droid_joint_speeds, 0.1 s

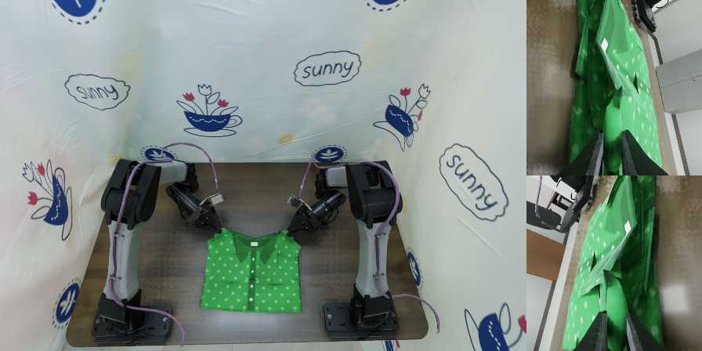R joints 8 130 73 -81 -60 -87, 234 -130 64, -49 81 -34, 64 7 -77, 11. L joints -15 134 84 -84 59 81, 247 95 63, -57 -74 -37, -61 8 79, 11. Camera -97 -17 880, 55 -3 -83, -2 -100 3

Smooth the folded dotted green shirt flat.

[0.01, 0.00, 0.01, -0.02, 0.01, 0.02, 1.00, 0.00, 0.00, -0.02, 0.03, 0.02, 0.02, 1.00]
